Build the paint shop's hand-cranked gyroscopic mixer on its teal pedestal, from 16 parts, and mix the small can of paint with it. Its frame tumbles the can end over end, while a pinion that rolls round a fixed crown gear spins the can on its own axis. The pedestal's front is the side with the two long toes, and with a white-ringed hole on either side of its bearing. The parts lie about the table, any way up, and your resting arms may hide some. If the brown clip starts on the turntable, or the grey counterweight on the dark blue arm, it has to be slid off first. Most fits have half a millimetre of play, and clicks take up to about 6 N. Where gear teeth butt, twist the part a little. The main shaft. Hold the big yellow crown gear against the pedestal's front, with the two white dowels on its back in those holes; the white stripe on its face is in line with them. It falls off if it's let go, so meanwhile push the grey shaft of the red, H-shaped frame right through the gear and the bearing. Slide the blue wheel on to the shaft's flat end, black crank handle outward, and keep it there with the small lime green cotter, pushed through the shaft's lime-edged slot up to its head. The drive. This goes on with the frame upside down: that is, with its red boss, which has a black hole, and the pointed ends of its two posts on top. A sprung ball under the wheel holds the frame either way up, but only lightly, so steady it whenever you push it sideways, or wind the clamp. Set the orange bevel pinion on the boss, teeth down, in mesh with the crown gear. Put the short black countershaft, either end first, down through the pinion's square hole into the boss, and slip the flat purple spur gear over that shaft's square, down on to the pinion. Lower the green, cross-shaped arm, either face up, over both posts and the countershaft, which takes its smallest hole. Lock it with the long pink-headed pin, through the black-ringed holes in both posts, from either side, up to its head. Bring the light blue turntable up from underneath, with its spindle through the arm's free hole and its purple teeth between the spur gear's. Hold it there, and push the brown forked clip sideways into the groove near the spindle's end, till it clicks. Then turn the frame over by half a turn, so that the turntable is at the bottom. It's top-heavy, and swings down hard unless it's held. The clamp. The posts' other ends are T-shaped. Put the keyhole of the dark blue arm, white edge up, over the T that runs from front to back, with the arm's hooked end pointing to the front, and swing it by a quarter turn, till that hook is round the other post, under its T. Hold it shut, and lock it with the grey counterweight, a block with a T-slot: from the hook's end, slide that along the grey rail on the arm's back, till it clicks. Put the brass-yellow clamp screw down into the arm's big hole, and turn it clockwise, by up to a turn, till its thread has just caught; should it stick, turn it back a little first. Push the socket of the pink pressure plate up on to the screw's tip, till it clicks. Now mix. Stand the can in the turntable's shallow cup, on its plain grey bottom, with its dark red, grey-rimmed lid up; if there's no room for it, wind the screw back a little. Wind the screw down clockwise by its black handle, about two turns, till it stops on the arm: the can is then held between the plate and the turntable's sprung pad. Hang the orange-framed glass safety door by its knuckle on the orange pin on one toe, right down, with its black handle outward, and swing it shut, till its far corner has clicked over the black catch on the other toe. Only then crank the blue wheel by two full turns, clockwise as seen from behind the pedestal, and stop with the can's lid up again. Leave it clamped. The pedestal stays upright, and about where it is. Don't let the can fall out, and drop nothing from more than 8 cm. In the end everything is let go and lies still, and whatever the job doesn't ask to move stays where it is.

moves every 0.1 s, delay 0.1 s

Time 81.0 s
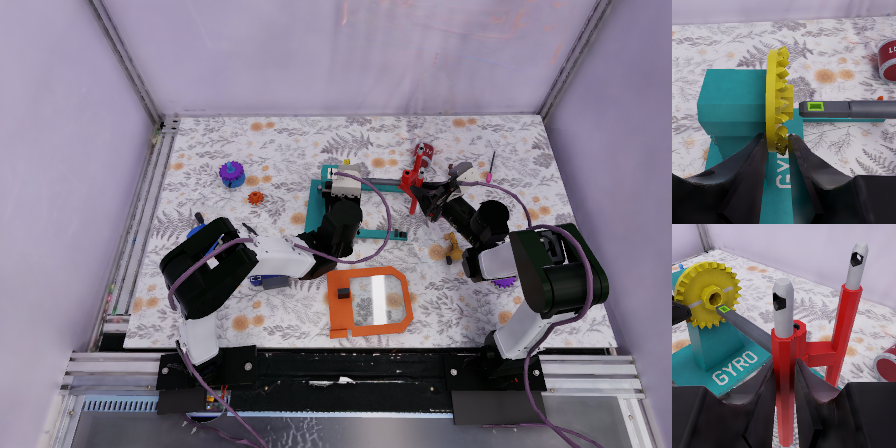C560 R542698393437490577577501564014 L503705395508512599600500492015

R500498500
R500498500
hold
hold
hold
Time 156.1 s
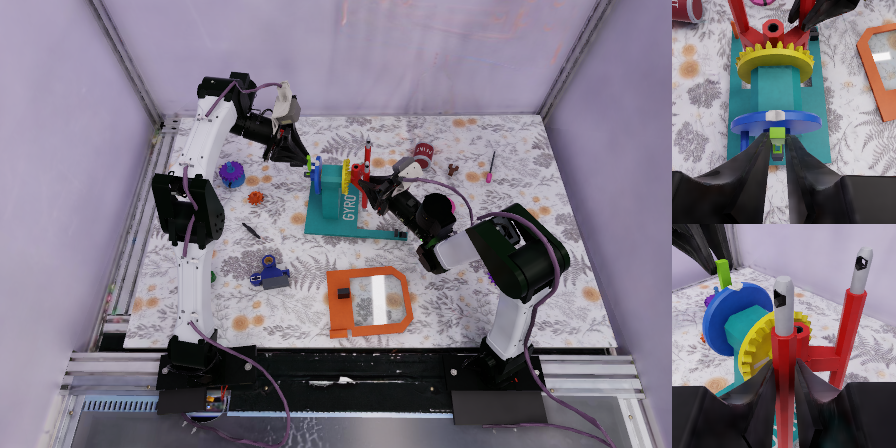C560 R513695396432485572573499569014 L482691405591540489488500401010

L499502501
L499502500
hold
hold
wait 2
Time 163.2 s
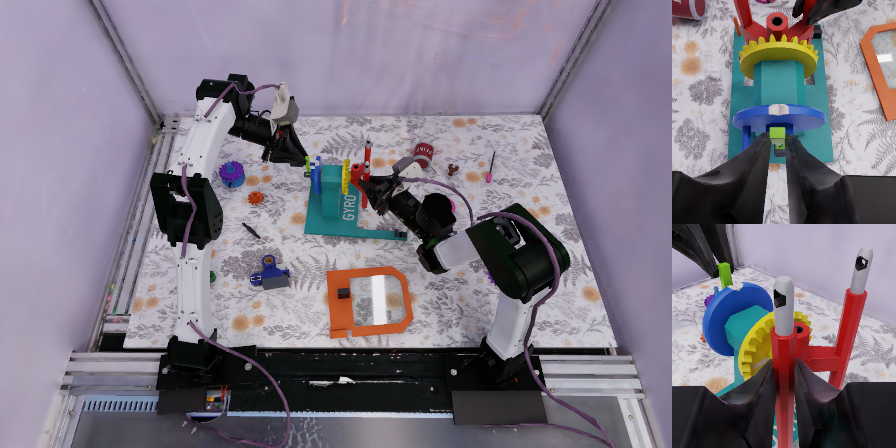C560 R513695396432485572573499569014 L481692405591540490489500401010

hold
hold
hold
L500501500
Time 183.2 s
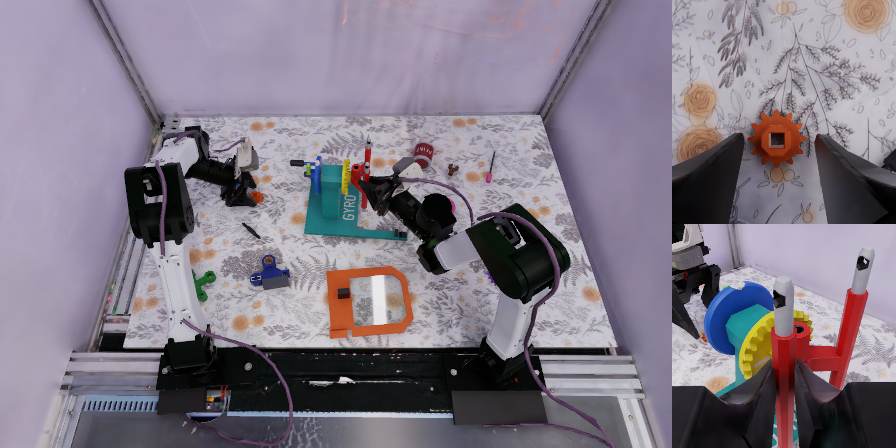C560 R513696396432485572572499569014 L444737412579561509511500401052

L498497501
L498498501
L499498501
L499498501
L498498501
L498498501
L499498501500500500460
L499498501500500500460
L500498501500500500460
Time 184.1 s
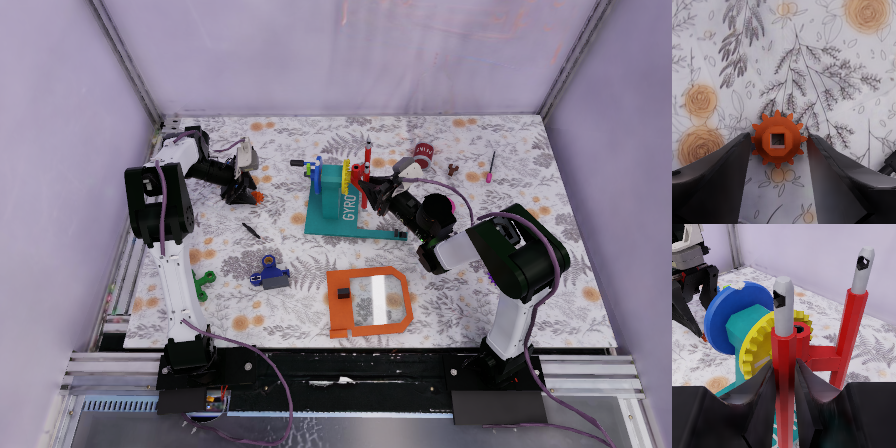C560 R513696396432485572572499569014 L444737412579561509511501401021

L499498501500500500480
L500498501500500500480
L500498501500500500480
L500492500
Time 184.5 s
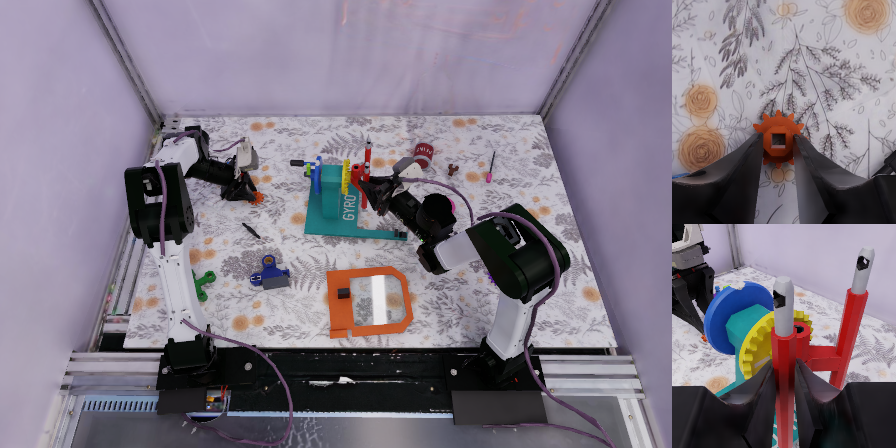C560 R513696396432485572572499569014 L444737412579561509511501401021

L500486500
L500477499
L499469499
L499468499
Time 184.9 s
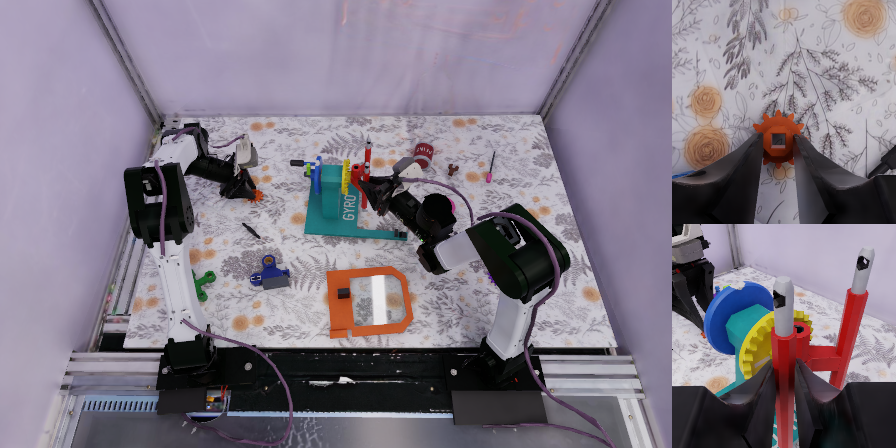C560 R513696396432485572572499569014 L444733412579561508511500401021

L499467498
L500474497
L500479497
L500484498
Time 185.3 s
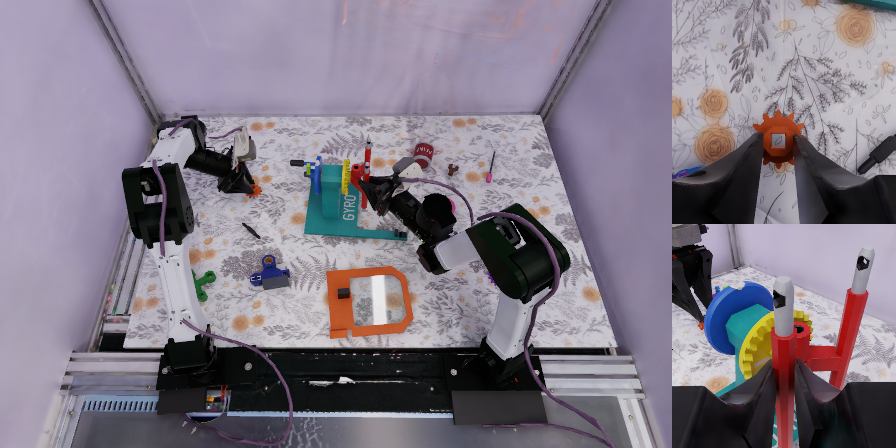C560 R513696396432485572572499569014 L444729412579561507511498401021

L500486500
L500487501503500501490
L500487501504500501490
L500488501503500501490
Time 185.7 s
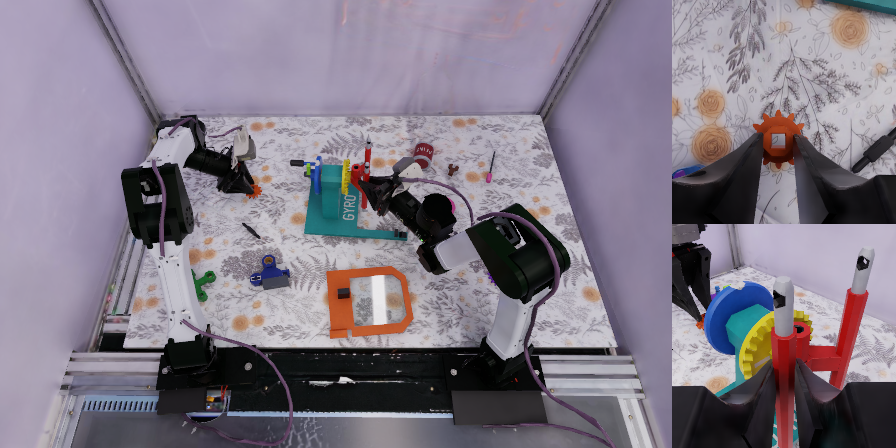C560 R513696396432485572572499569014 L444728412579561507511498401021

L499491501
L499498500
L500504499
L500505499
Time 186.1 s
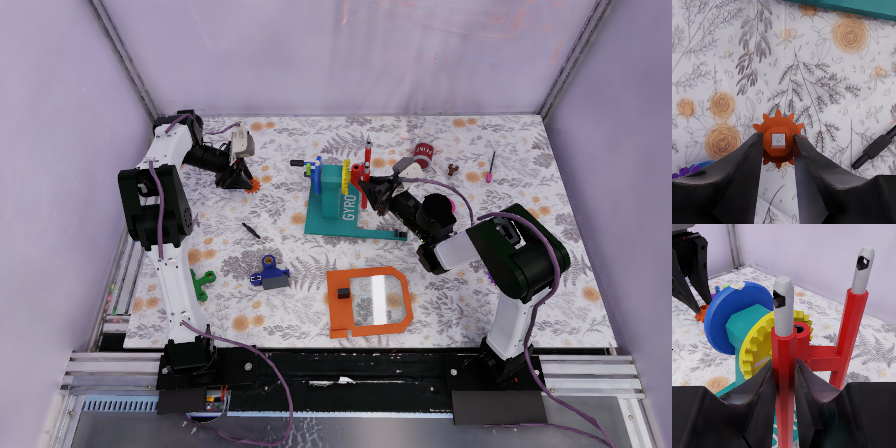C560 R513696396432485572572499569014 L444724412579561509511501401021

L500505499
L499505500
L499505500
L499505500
L500505500
L500505500
L499504500
L505494503500500501490
L511484506501499502490
L523468510503498504490
L534454511504498505490
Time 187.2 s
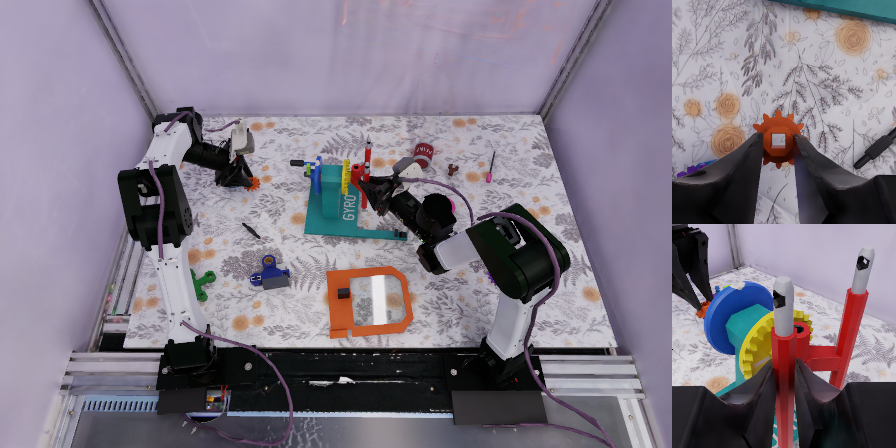C560 R513696396432485572572499569014 L444722413578561510512502401021

L542440511506497506490
L542427511509495505490
L539421506510493504490
L536421503509492503490
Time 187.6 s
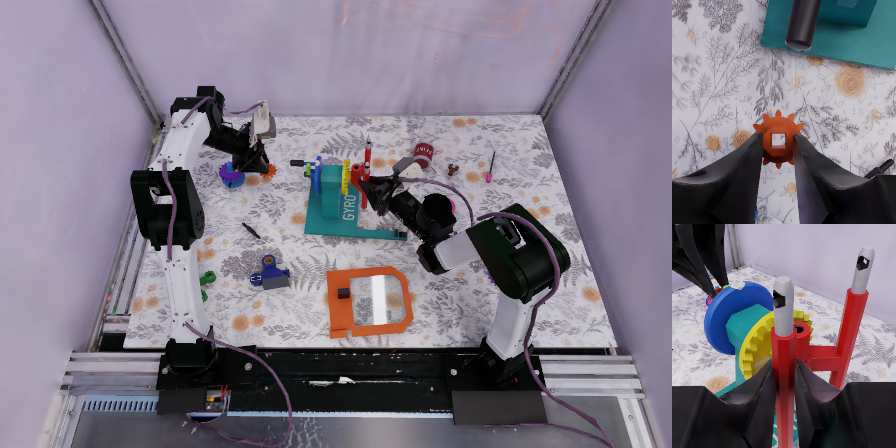C560 R513696396432485572572499569014 L459707417575565513512506401021

L535424498508491501490
L536428495508491500490
L538437489505490499490
L540439489505490498490
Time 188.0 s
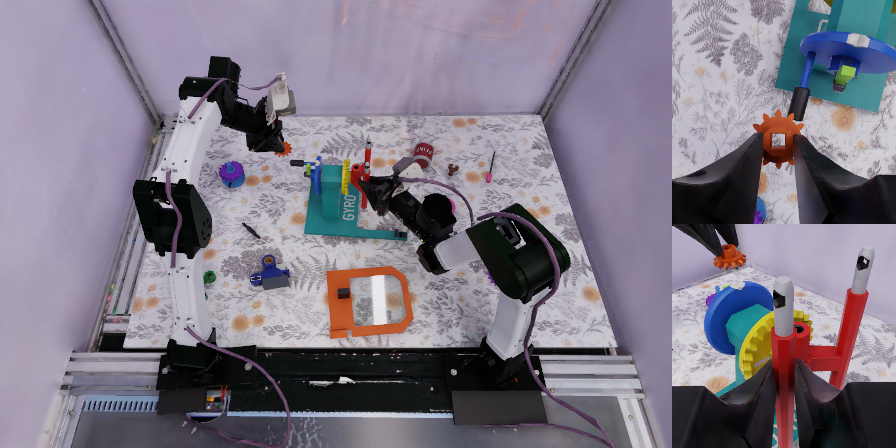C560 R513696396432485572572499569014 L471689415574564520517511402021

L542456491503489498490
L544472493501489498490
L541486495500488498490
L541495496499488498490
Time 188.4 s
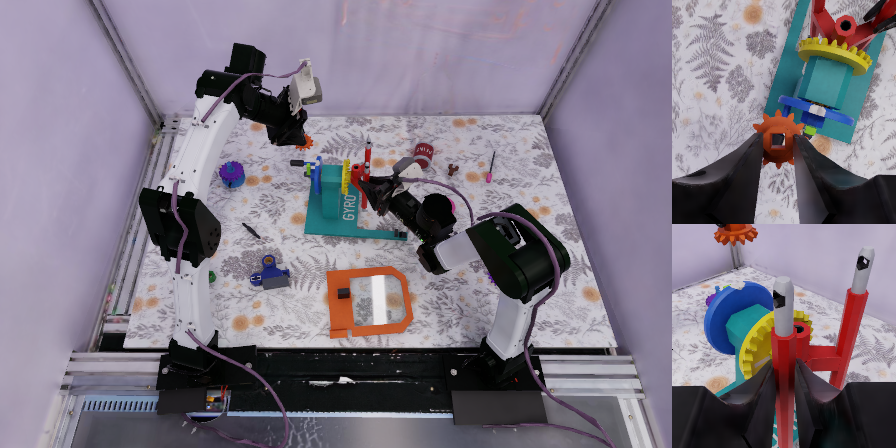C560 R513696396432485572572499569014 L485681411573564523523508403021

L540498496499488497490
L542494497500487497490
L541490496501488495490
L539487496503488495490
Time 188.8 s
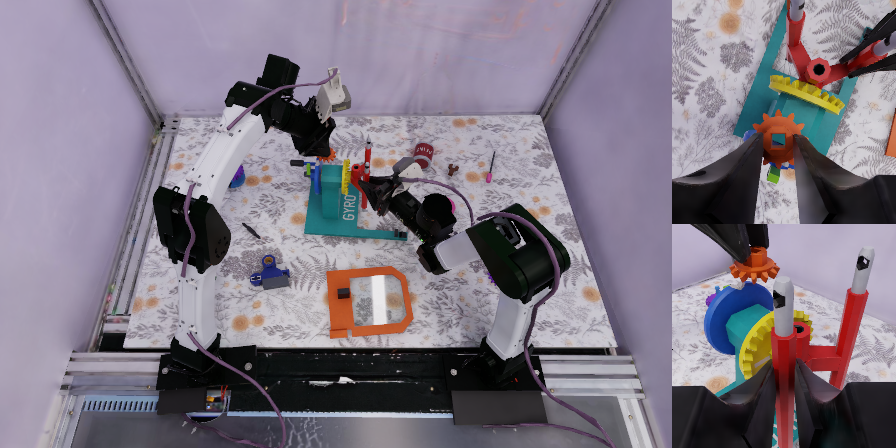C560 R513696396432485572572499569014 L496686407571567523530501405021

L533487497503489494490
L526485499504490495490
L519482502506491495490
L515484503507493495490
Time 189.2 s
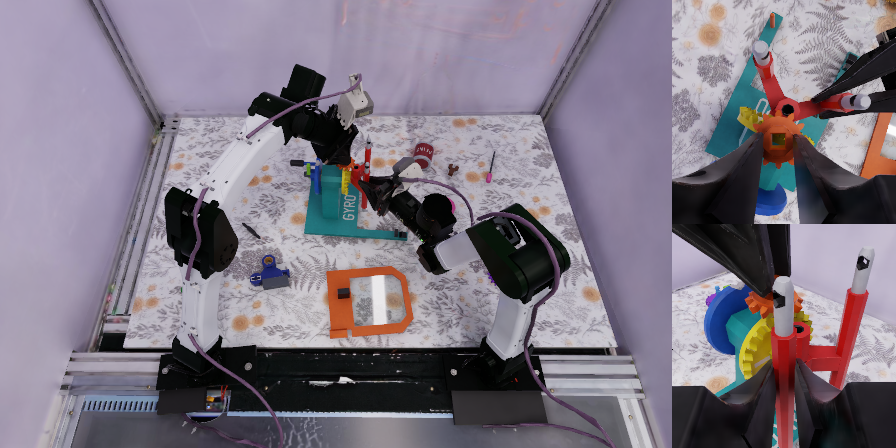C560 R513696396432485572572499569014 L506688403570567525537495407021

L512487503507494495490
L511487503507495495490
L511487504507496495490
L511485504508496496490
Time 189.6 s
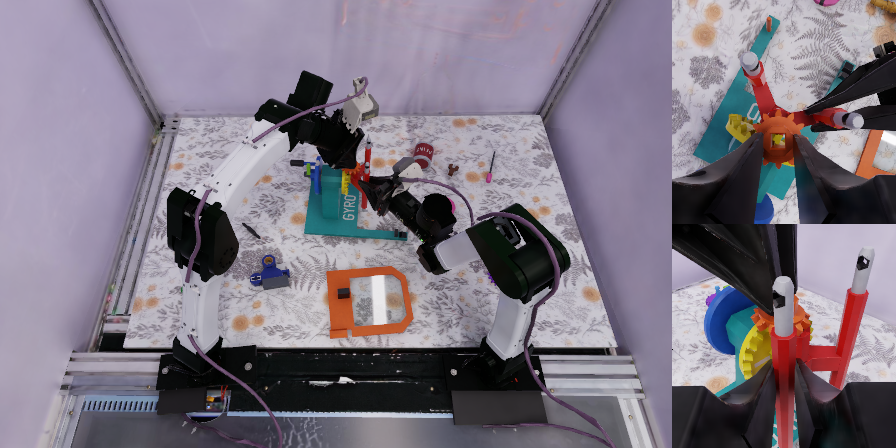C560 R513696396432485572572499569014 L508690402570567527541494409021

L509486503508497496490
L507489503507498497490
L507491503507499497490
L507491502506499497490
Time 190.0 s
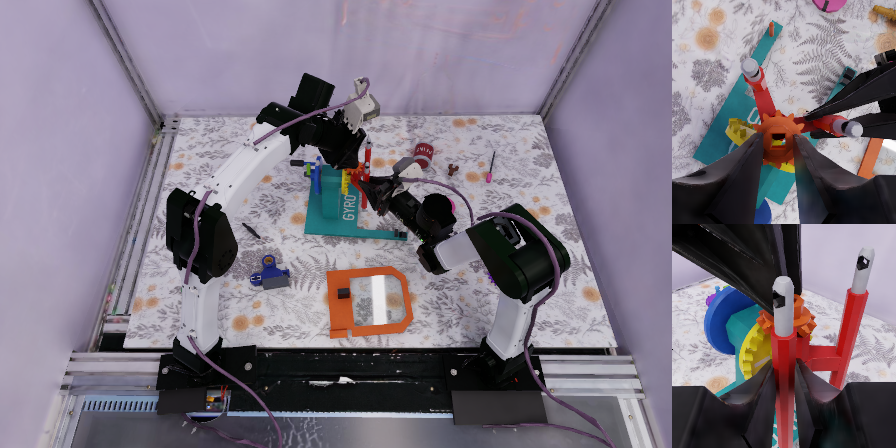C560 R513696396432485572572499569014 L509690403570566529542495410021

L507491502506499497490
L507491502506499497490
L507491502506499497490
L506491502506499498490
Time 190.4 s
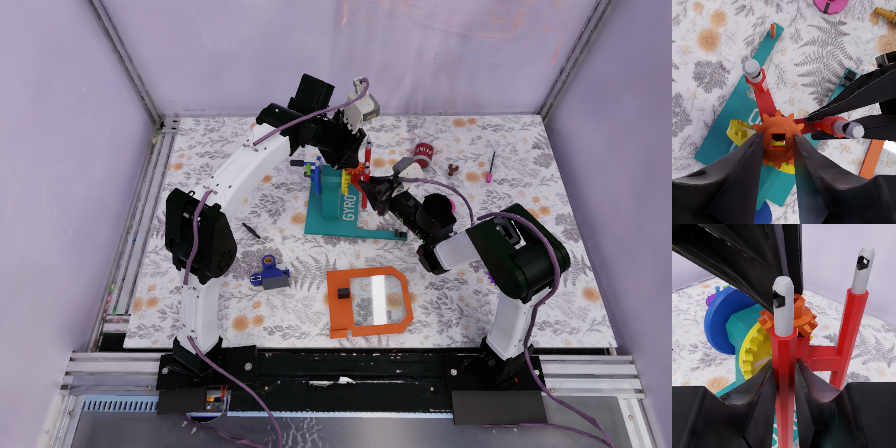C560 R513696396432485572572499569014 L509690403570565529543495410021

L507491501506500498490
L506492502505500498490
L505492501504500498490
L503493501503500498490
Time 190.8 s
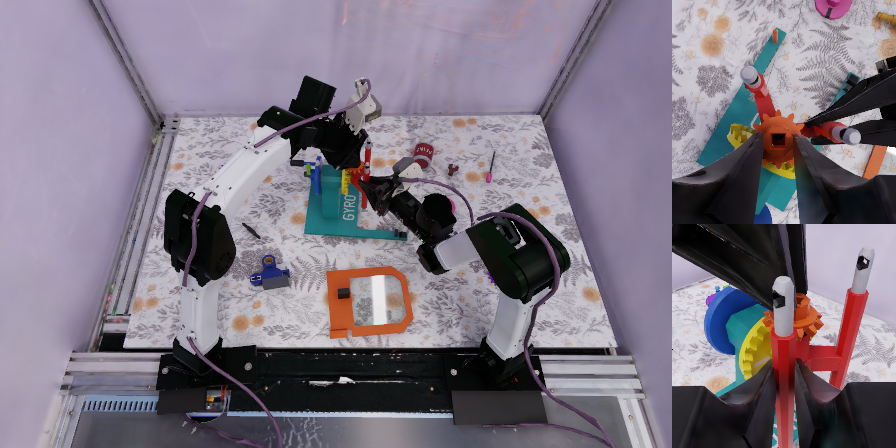C560 R513696396432485572572499569014 L511690403570564532543498410021

L500494501
L497493503
L497493503
L497495503
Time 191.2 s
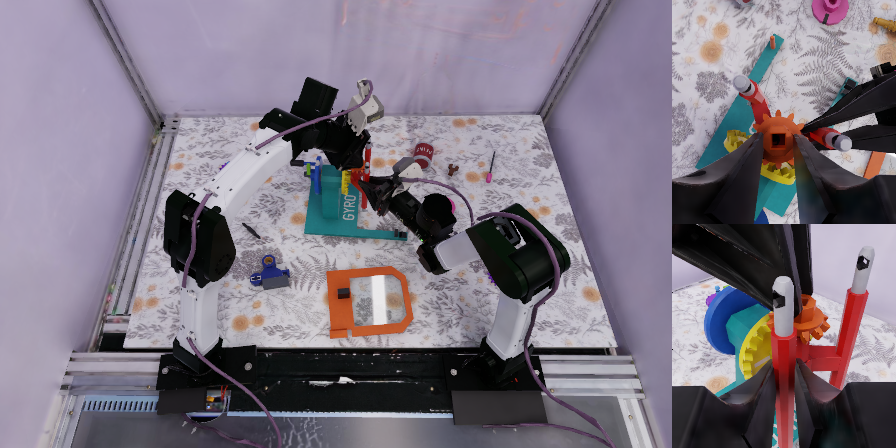C560 R513696396432485572572499569014 L512688403571562532542498409021

L497499502
L498501502
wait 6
L498500501
L497500502
L497500503499500499490
L496501503
L496500503
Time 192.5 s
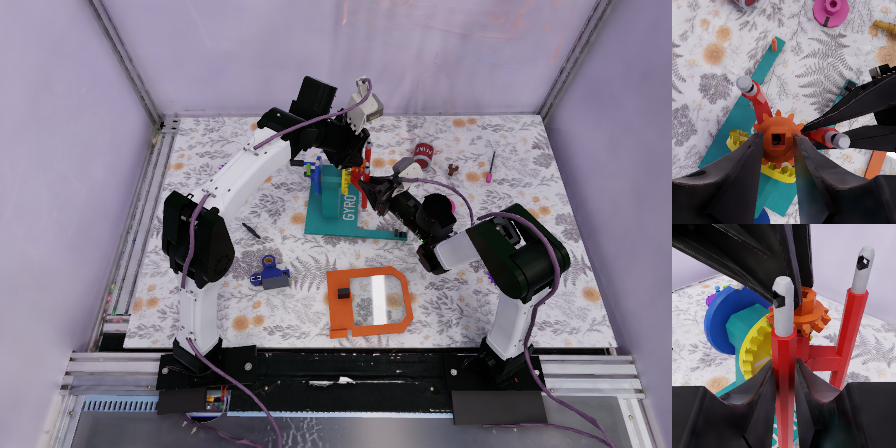C560 R513696396432485572572499569014 L511688403571562533543499410022

L497500502
hold
hold
hold
